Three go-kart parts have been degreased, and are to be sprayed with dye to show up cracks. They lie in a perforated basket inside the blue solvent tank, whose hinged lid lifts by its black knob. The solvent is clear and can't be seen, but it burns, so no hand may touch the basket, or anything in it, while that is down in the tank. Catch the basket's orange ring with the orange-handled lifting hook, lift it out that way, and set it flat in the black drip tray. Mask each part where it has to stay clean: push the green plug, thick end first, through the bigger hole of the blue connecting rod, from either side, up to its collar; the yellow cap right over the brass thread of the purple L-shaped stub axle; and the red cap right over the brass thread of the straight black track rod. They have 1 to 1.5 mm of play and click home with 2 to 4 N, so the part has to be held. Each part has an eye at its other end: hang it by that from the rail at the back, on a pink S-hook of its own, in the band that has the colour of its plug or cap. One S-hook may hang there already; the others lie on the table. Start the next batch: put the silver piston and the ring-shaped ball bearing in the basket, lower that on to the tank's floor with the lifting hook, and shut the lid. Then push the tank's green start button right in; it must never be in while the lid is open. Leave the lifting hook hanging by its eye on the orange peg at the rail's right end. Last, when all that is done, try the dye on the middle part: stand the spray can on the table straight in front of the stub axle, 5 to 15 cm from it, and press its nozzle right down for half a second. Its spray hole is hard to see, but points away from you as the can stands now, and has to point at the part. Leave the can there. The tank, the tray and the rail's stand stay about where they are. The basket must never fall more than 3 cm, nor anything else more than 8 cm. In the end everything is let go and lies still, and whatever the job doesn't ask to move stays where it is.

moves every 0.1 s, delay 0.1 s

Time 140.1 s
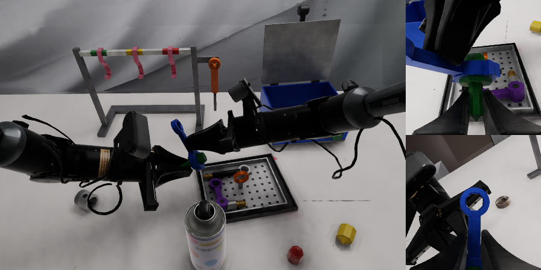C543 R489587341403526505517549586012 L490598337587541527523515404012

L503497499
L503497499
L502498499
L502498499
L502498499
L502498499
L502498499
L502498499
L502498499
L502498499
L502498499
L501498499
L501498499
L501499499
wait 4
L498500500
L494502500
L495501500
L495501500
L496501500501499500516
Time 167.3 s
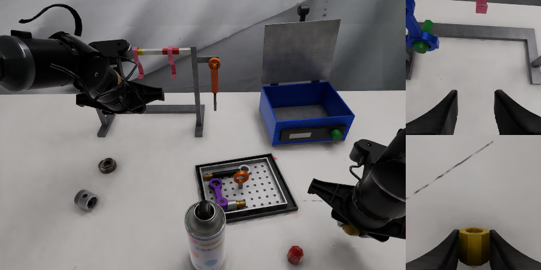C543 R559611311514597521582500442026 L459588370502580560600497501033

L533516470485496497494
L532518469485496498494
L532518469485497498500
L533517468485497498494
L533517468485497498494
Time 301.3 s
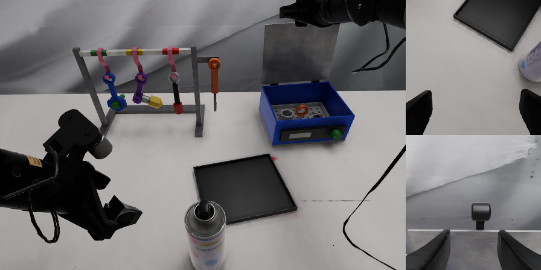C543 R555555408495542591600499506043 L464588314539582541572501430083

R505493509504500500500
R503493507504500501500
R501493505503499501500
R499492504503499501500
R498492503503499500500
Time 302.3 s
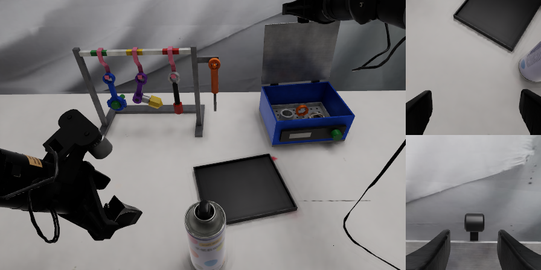C543 R556553410494539592600499507043 L464588314539582541572501430083

hold
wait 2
R500502507
R500503513
R500504512
R501507510
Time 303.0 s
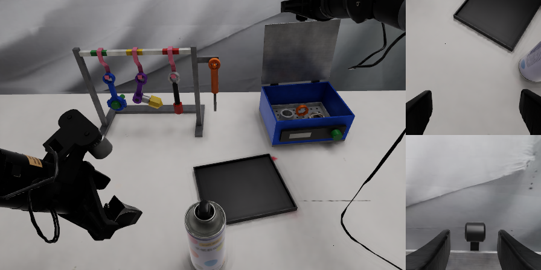C543 R556553413494537593600499507043 L464588314539582541572501430083

R502508508
R502507508
R502507505
R501507505
R501506505
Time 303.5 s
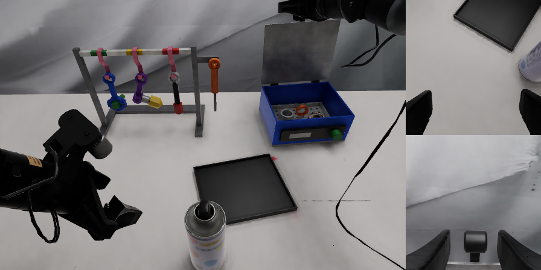C543 R556554417494537593600498507043 L464588314539582541572501430083

R501506506
R501506505
R502505502
R502505500
R502504499
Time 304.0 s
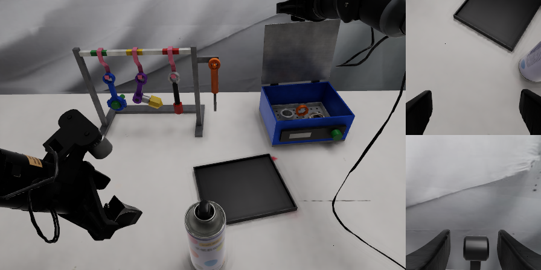C543 R556555419494537593600498507043 L464588314539582541572501430083

R502503499
R502503499498501501468
R502503499498501501468
R501503499498501501482
R500502499499500501490
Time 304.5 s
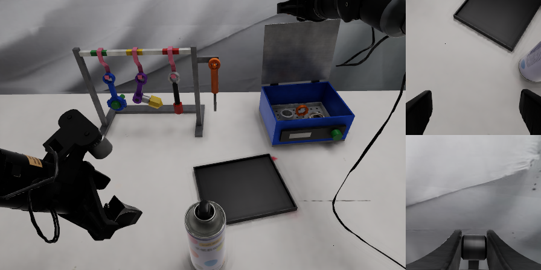C543 R556555419494538593600498507022 L464588314539582541572501430083

R500503499499500501490
R500502499499500500490
R500502499
R500502499
R500502499
R500502499
R500502500
R500502500
R500502500
R500502500
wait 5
R500501490496500500490
R499500480493500500490
R499501471490500500490
R500502466489500500490
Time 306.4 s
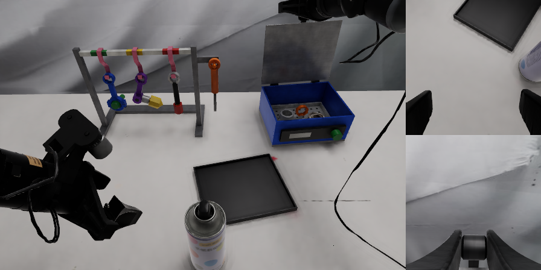C543 R556555414494543590600499507022 L464588314539582541572501430083

R500505465489500500490
R500507464489500500490
R500510465489500500490
R500512465489500500490
R500515465489500500490
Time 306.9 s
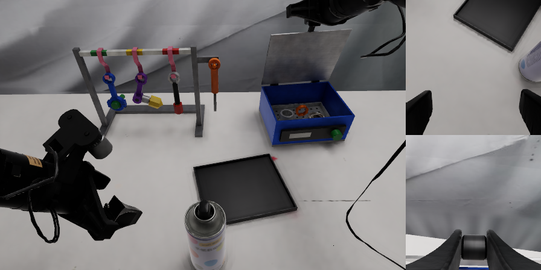C543 R557556401495555583600499507022 L464588314539582541572501430083

R500517466489500500490
R500519467490500499490
R500521468490500499490
R501524470490500500490
R501525471490500500490
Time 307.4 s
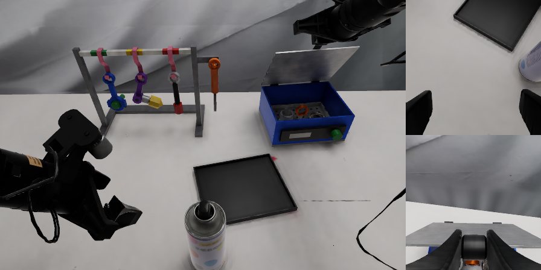C543 R558563386496568574600499507022 L464588314539582541572501430083

R500527473491500499490
R500528474491500499490
R500530477491500500490
R501531478491500500490
R501531481491500499490
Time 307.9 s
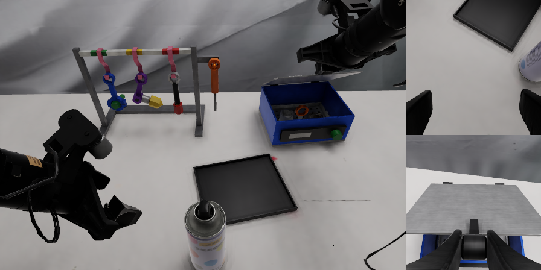C543 R559573375496577564600499507022 L464588314539582541572501430083

R501530484492500499490
R501529487493500500490
R502531488492500500490
R502530490492500499490
R502527492493500500490
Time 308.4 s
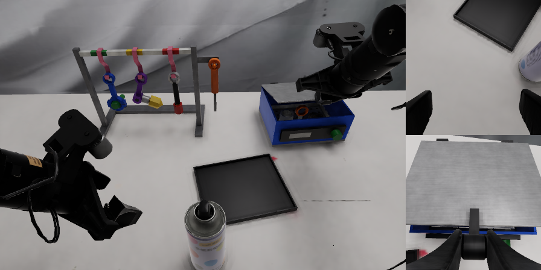C543 R559586368497585553600499507022 L464588314539582541572501430083

R502525494494500500490
R502523495494500500490
R502516497496501500490
R502514498497501500490
R502514498497500500490
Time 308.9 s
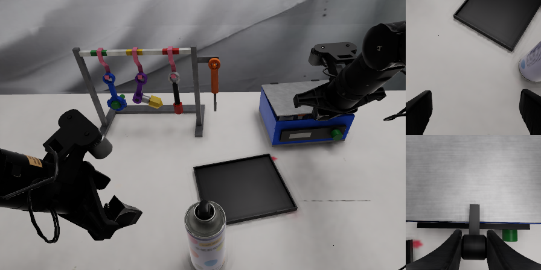C543 R559595366497589546600499507022 L464588314539582541572501430083

R502515498
R502512498
R502511499498501500490
R502511499
R501513499498500500490
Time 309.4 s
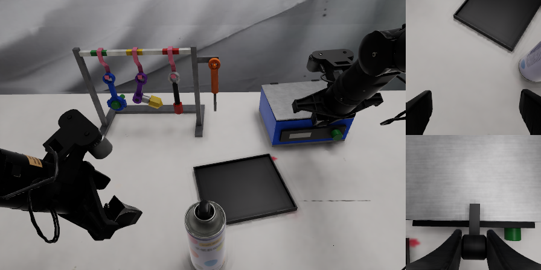C543 R560598366497590544600499507022 L464588314539582541572501430083

R502512499
R502511499
R502511499
R502511499
R502511499498501500521
R502511499498500500521
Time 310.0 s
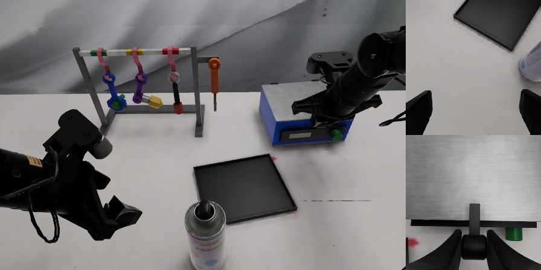C543 R560599366497590543600500507028 L464588314539582541572501430083

R501509499499500500514
R500501502
R499495505
R499494506503499499500
R499494505
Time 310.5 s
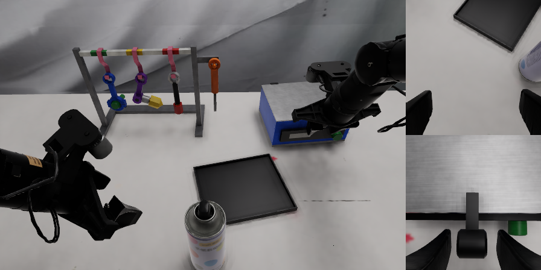C543 R560603364497592540600500506042 L464588314539582541572501430083

R499495504
R500495503
R500496503
R500497502
R500497501
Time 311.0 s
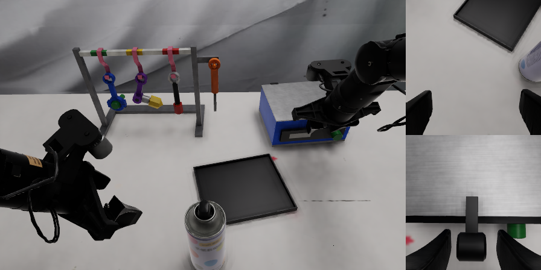C543 R560603365498591541600500507042 L464588314539582541572501430083

hold
hold
R499498491 L509497494501502500500
R498498481501500500500 L518494489501504500500
R501501472502500501500 L527491484501506500500
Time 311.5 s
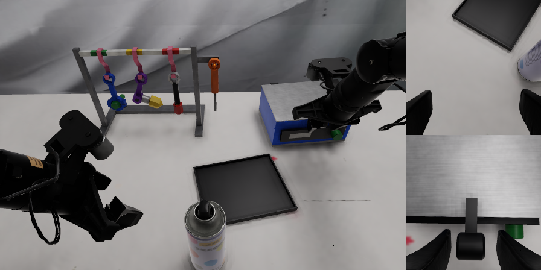C543 R560601364498591542600499507042 L465589312539583540571501429083

R505505468502501501500 L531486483501507499500
R515512476503501500480 L533484482501507499500
R522517485504501500480 L533484480501507499500
R529521496504501500474 L533485479501507499500
R529523501504500500483 L531486480501506499500
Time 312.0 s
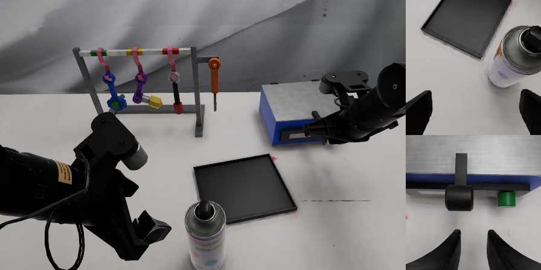C543 R565604356498589546600498507018 L478585305543583536563501423083

R520518503502501501494 L521489486500504499500
R514518502501501501496 L518498492
R510517501 L517505496500502500500
R510516501 L518508497
R509516500499501501500 L517506500
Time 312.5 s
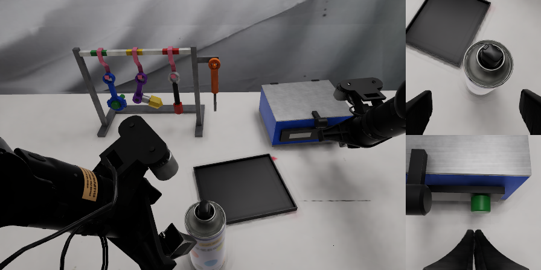C543 R572608358498586551600498507000 L487583300545583533559500419083

R506513499 L513502501
R504510498 L511501502
R502509496 L510501503
R502509495 L511502503
R502509495497501501500 L511503503
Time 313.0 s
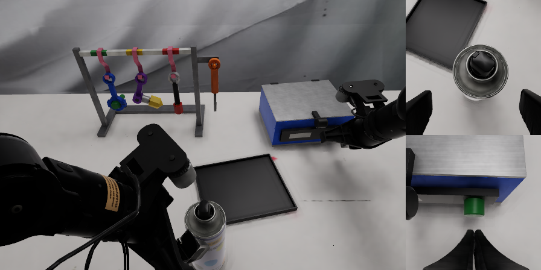C543 R573609359497585552600498508000 L491586300544583533559501419083

R502510495497501501500 L510503503
R501508496 L509502503
R500505497 L507499502
R500502498 L506498502
L505497501
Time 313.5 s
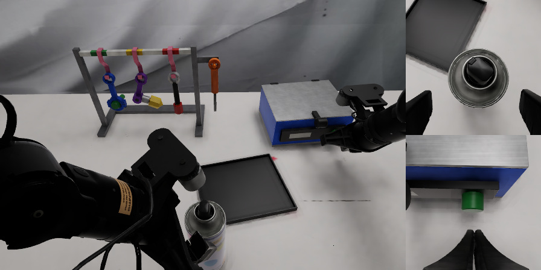C543 R574611359497586551600499507000 L493588301544583533559501419083

L504497501
L504497501
L504497501
L503497501
L502498501
hold
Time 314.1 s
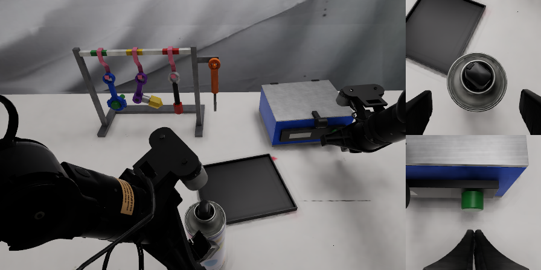C543 R574611358497586550600499507000 L494587301545582534559501419083

hold
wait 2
R499500507
R498500513
R498499514
R498497515
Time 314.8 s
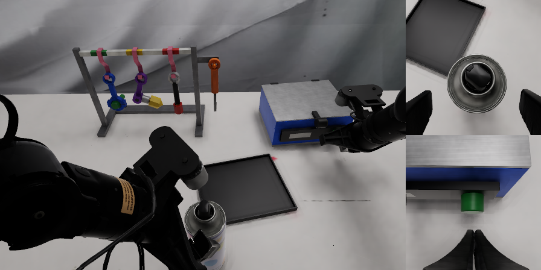C543 R574612360497587549600500506000 L494587301545582534559501419083

R498496514
R498496513
R497497510
R497497510
R497496512
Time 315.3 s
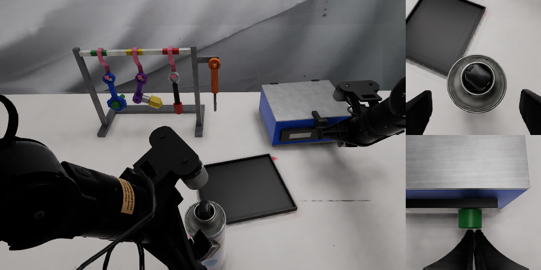C543 R574612363497587549600500505000 L494587301545582534559501419083

R497495515503498499500
R497494514504498499500
R497494512504499499500
R498493511504499499500
R497493510504499499500
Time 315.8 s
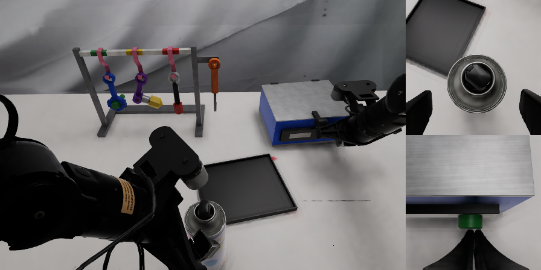C543 R574613364497588548600500506000 L494587301545582534559501419083

R497493510504499499500
R497493510504499499500
R498493509504499499500
R499493508503499499500
R499494507503499500500
R499494506
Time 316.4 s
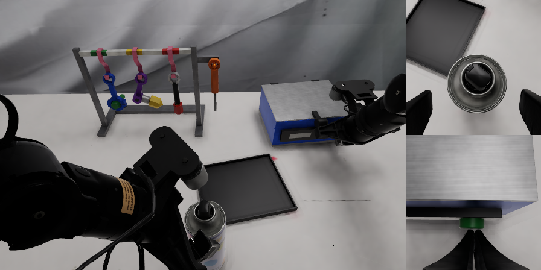C543 R573613365497588548600500507000 L494587301545582534559501419083

R499494506
R499495506
R500495506
R500495506
R499495505
